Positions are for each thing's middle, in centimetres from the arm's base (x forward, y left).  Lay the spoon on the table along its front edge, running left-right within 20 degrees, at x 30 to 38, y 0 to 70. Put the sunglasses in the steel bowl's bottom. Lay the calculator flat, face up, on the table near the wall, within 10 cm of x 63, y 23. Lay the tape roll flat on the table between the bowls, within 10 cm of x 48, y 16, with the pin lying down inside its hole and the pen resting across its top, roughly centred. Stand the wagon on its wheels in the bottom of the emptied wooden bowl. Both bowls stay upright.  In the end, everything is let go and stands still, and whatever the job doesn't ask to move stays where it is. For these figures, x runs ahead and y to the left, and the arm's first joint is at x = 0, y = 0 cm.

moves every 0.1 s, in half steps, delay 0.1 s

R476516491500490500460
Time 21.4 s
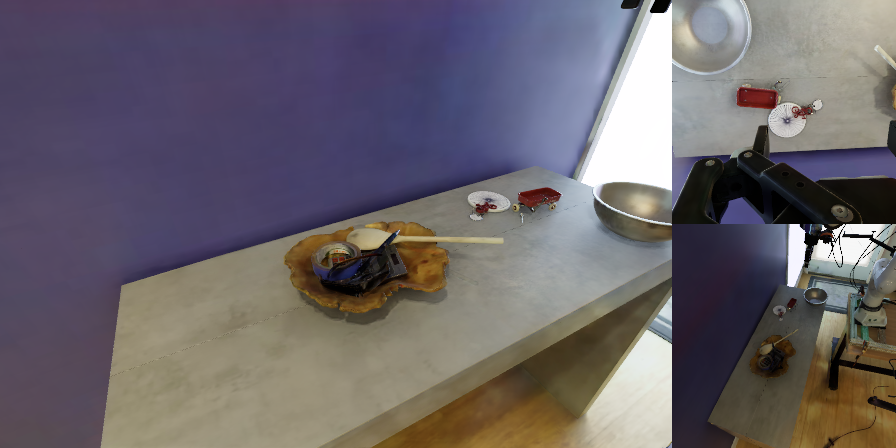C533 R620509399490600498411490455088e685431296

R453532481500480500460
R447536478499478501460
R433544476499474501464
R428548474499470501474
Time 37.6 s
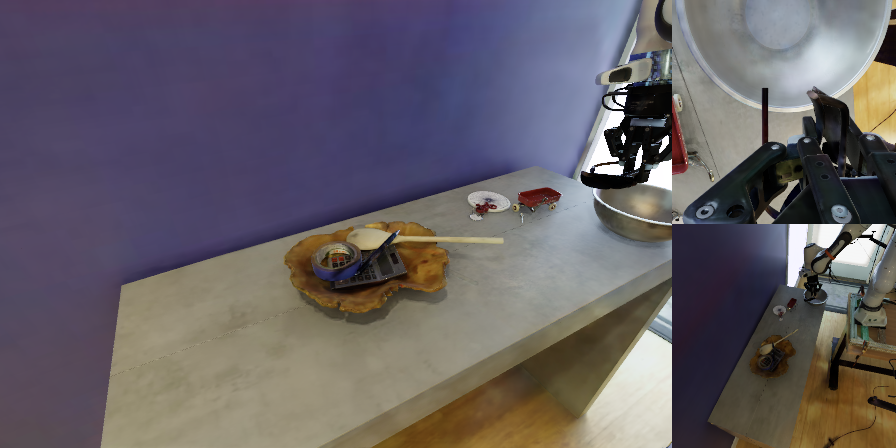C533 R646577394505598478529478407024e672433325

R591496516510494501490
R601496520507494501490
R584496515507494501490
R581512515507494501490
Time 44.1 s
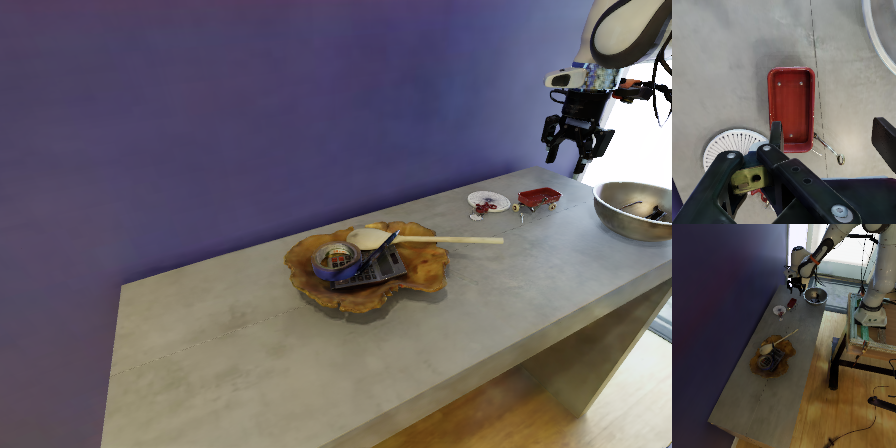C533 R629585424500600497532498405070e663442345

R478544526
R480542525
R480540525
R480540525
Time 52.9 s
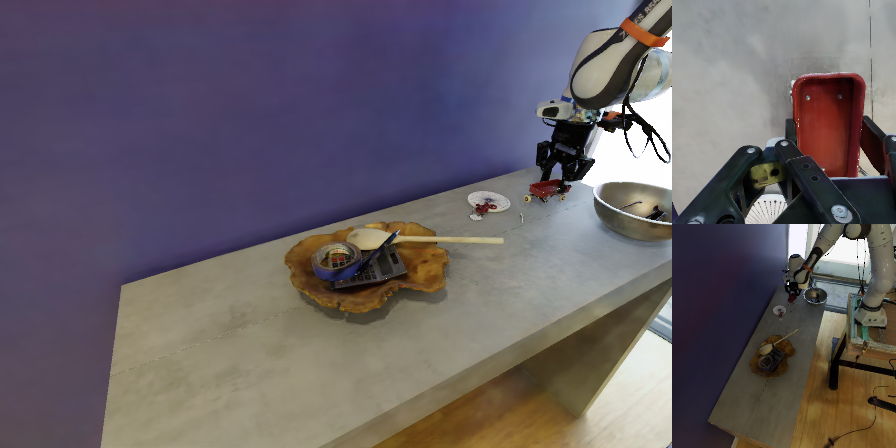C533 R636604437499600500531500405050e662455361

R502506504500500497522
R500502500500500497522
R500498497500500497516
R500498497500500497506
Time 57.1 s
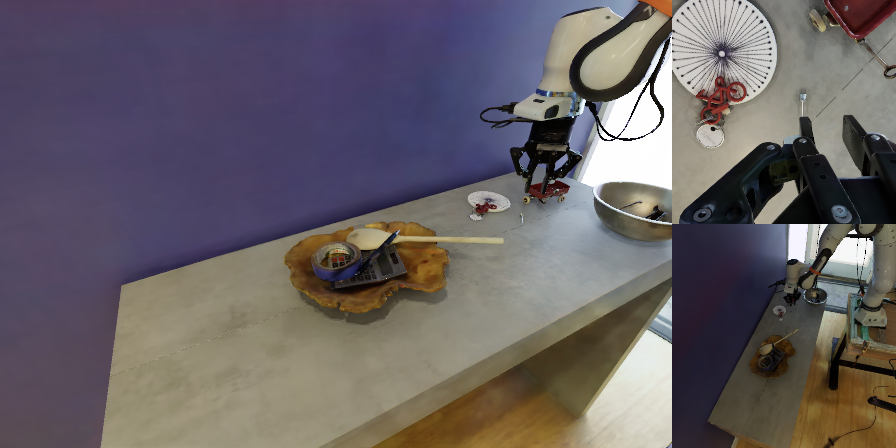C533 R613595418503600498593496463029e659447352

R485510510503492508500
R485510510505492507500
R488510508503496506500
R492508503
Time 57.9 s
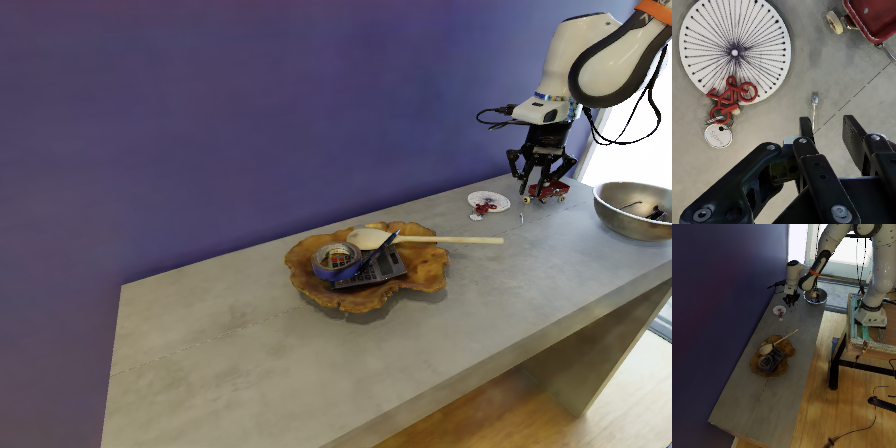C533 R611597419500600500594500466029e659449353

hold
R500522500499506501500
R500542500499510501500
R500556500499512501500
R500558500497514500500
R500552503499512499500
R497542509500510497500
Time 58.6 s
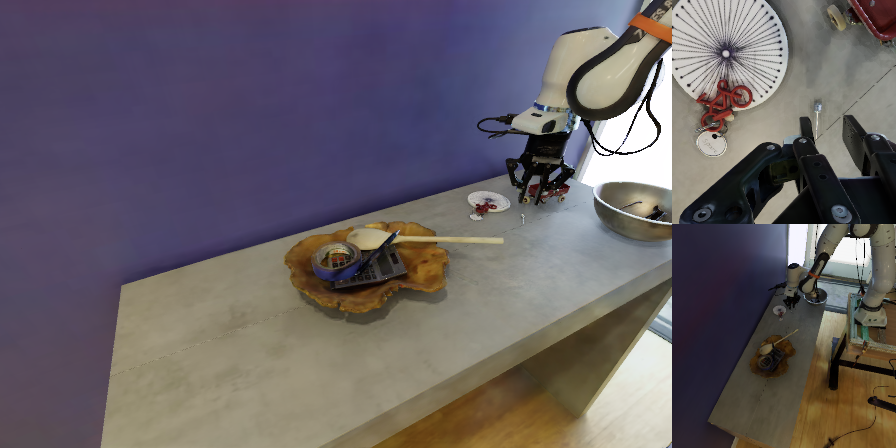C533 R611603418499600499593501464029e658452356

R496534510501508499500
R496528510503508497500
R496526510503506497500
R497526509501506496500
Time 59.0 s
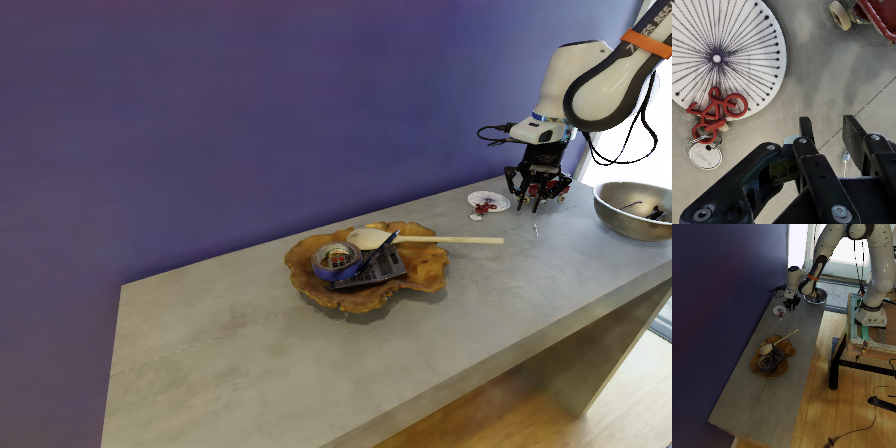C533 R611607418498600499593501462029e657454359

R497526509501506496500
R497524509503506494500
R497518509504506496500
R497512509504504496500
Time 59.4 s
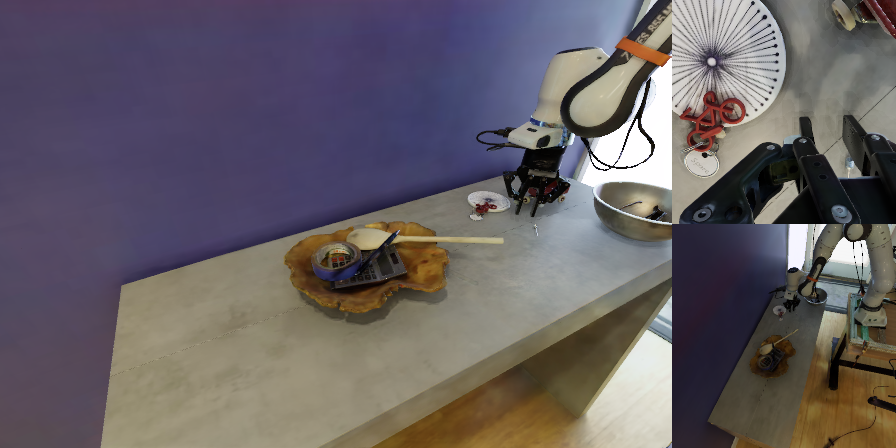C533 R611610418498600498592501461029e656456361

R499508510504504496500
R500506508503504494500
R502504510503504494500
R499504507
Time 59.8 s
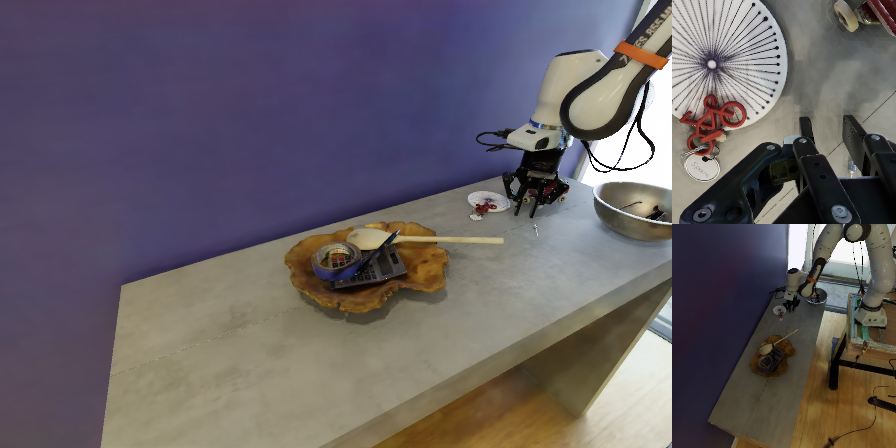C533 R611611418498600499592501461029e656457361

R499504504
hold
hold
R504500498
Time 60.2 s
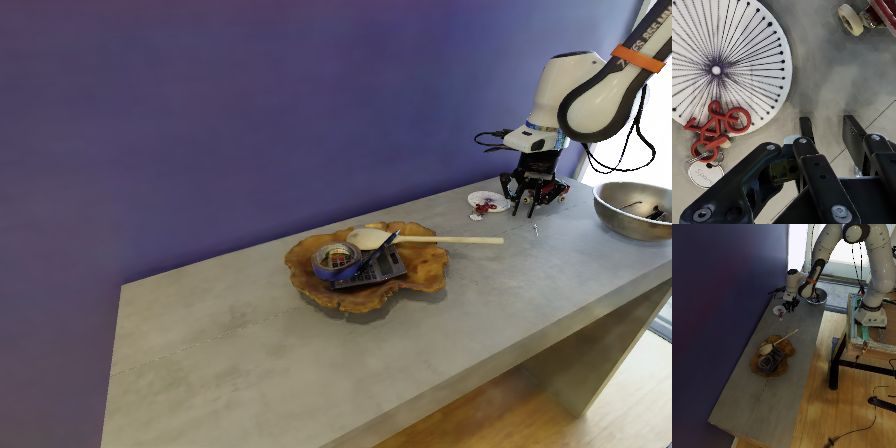C533 R610612419500600500592500460029e654457361

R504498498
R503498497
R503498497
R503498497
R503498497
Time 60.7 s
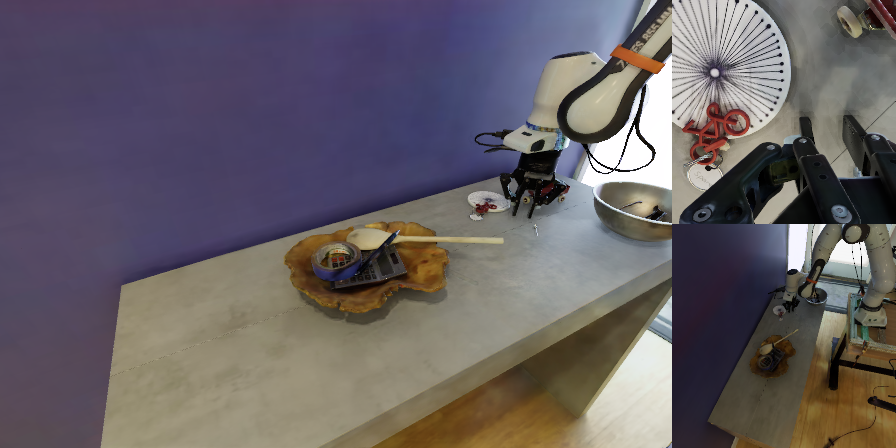C533 R610612419500600500591500460029e654458361

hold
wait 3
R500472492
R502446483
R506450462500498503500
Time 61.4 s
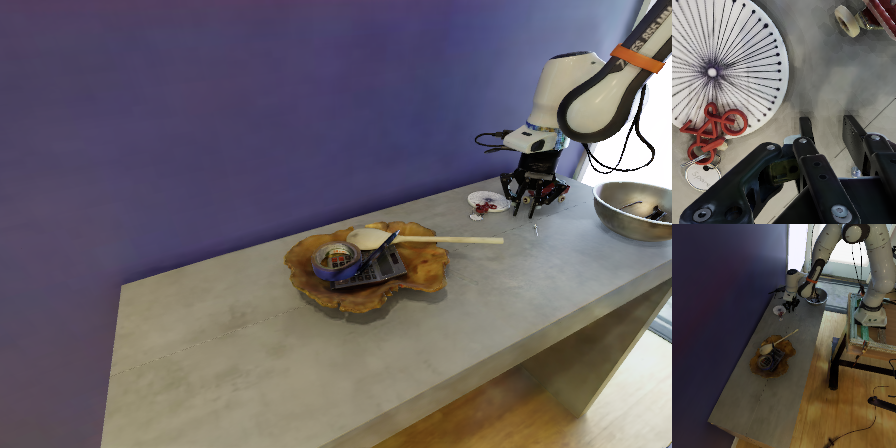C533 R611611419501600500591499460029e655457361

R511462442500496503500
R516480427
R518494427
R513496441
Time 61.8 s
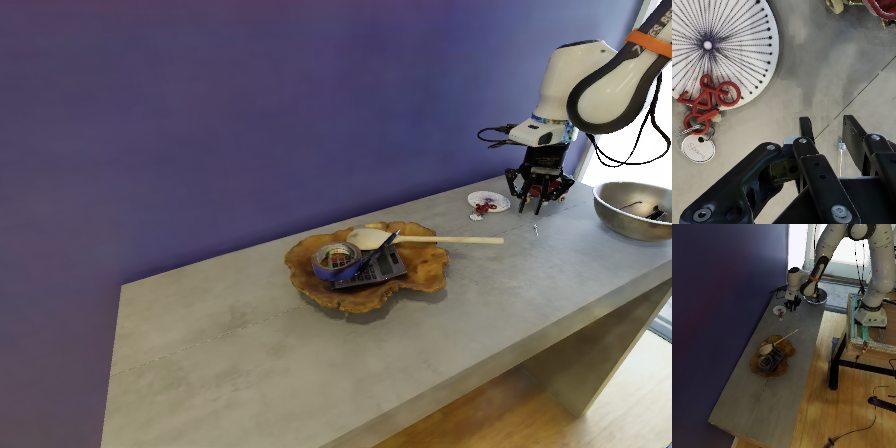C533 R611607414501600499592498461029e656453357

R507504460
R502508474504500504500
R498512482504500504500
R497514486506500505500
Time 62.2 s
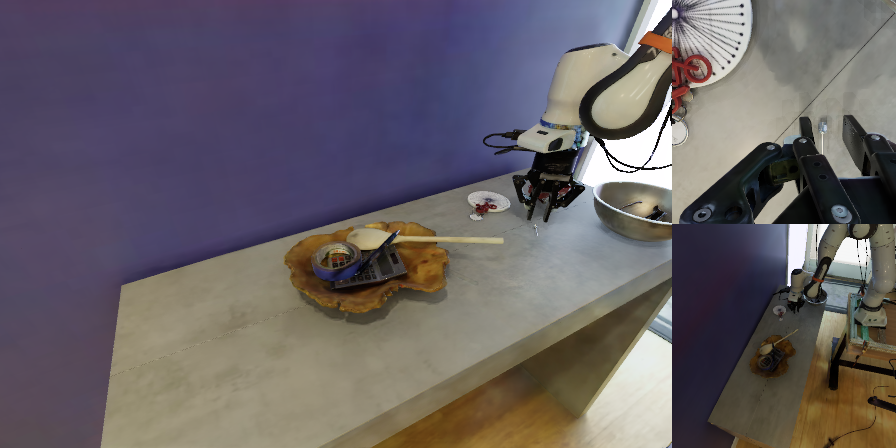C533 R613608408502600497593497462029e656452356

R495518490506500505500
R495522490504500504500
R497522492504500504500
R496518496504502504500
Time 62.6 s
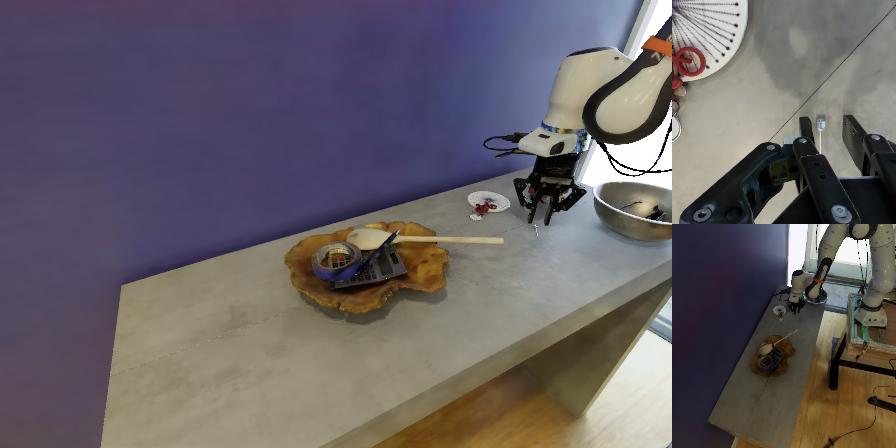C533 R613609407502600498593497463029e656452356

R496512499504502504500
R496508499506502505500
R494506500506502505500
R494506500506500505500
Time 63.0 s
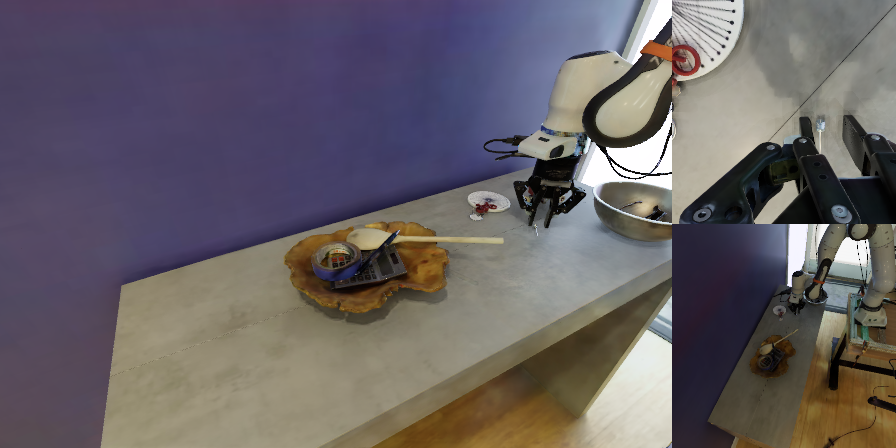C533 R613611406502600498593498462029e655453357

R497506497
R498504496
hold
hold
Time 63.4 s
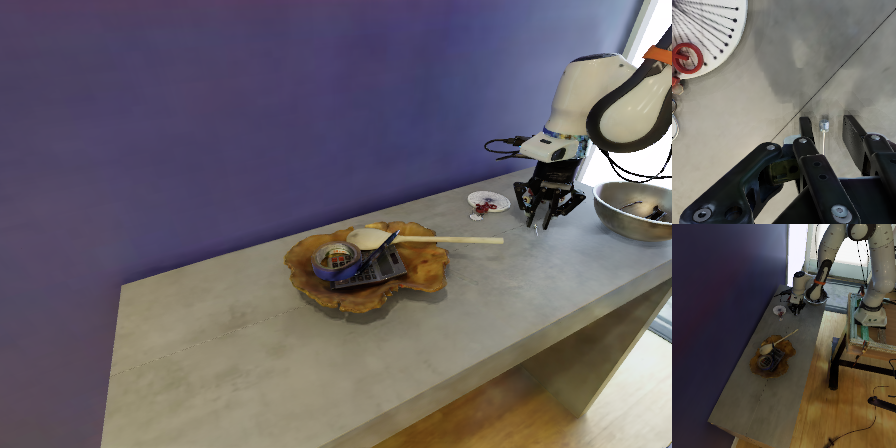C533 R613611406500600500593500462029e655453357

hold
hold
R501498501499500499470
R501500501499500499470
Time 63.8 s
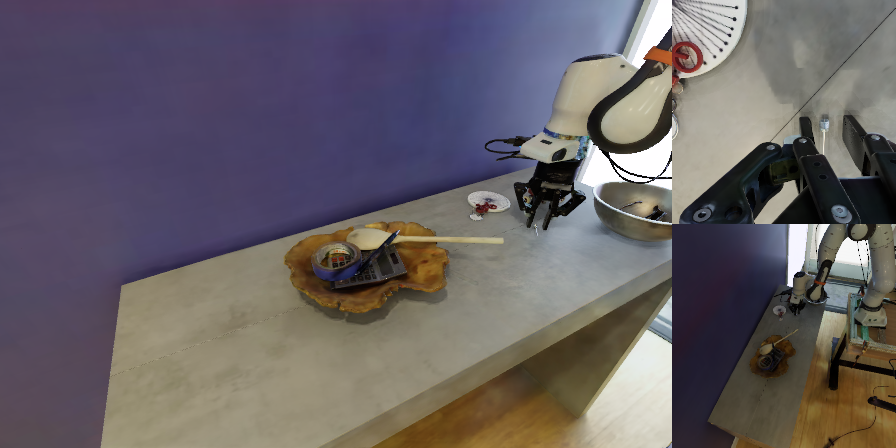C533 R613612406499600500593501462028e655453357

R501500501499500499473
R501500501499500499483
R501500501499500499493
R501500501499500499495
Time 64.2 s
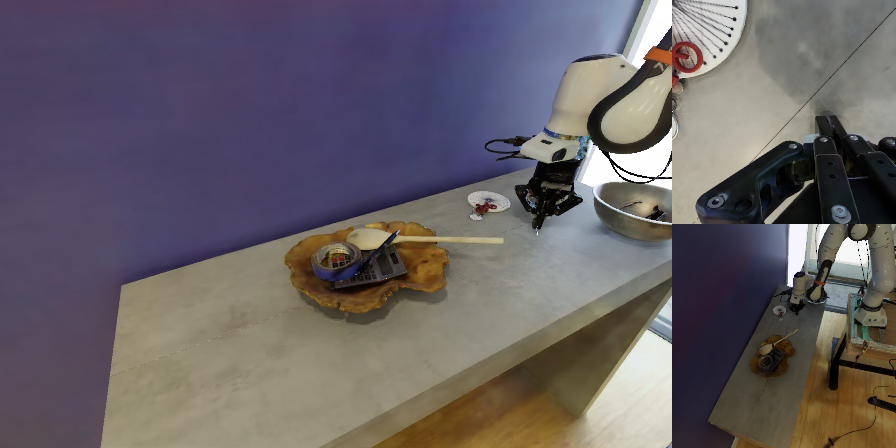C533 R613612406499600500593501462005e655453357

R500484503499500499495
R500470503499500499495
R501460501
R501452501
R500460497
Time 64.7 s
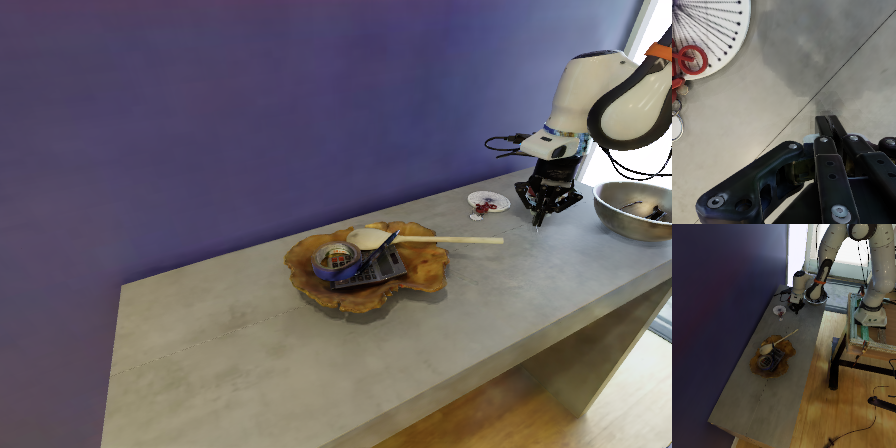C533 R612609407500600501593500463005e655452356

R501470493
R504482490
R504490487
R504492487
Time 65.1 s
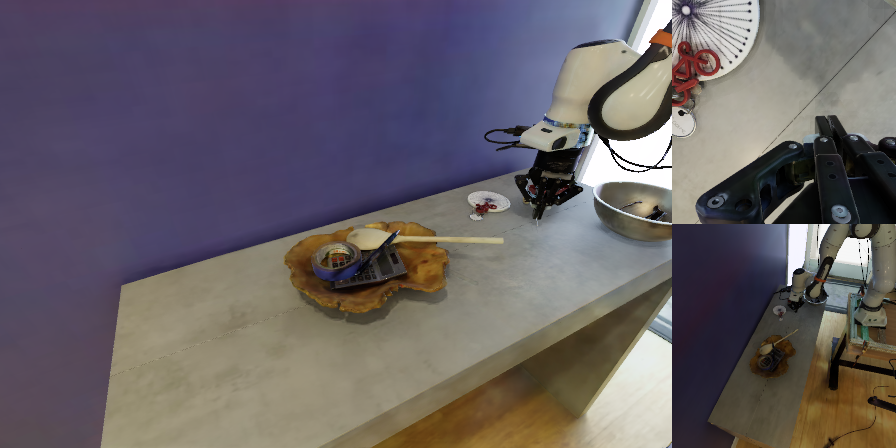C533 R612606408500600501593500463005e656450354

R504492487
R502492489
R503492491
R503494494
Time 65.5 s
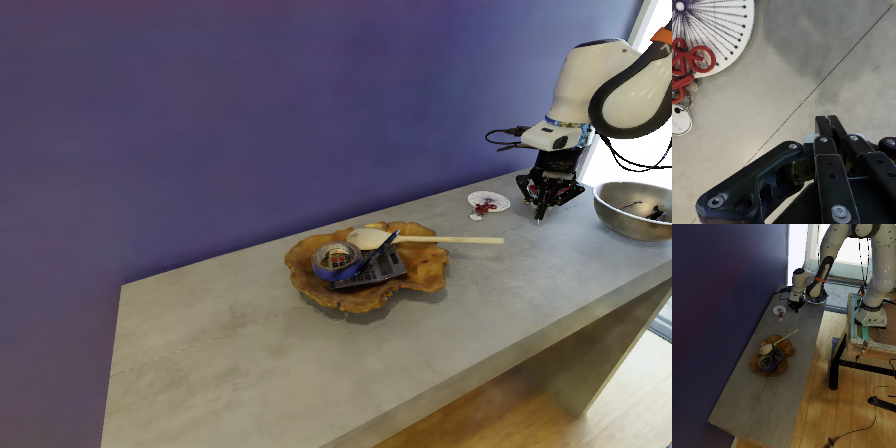C533 R612606407500600500592500462005e657450354

R500496497
hold
hold
hold
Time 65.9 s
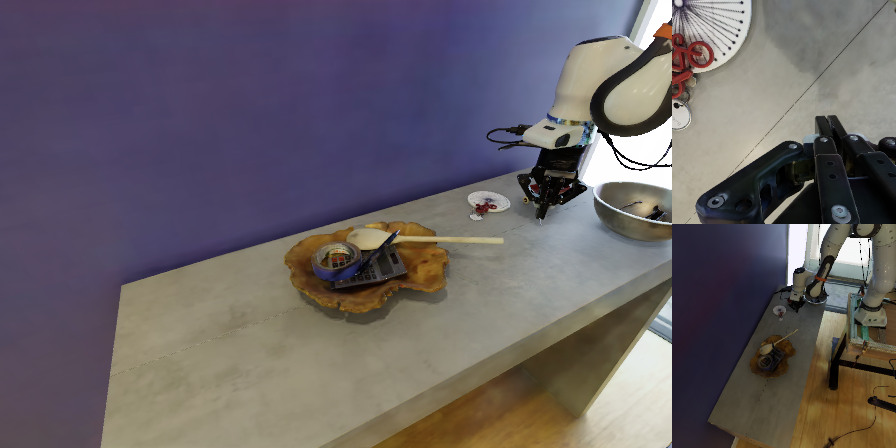C533 R613605406500600499593500462005e657449353

hold
R475502488500514500495
R452504475500528500495
R426504462500542500495
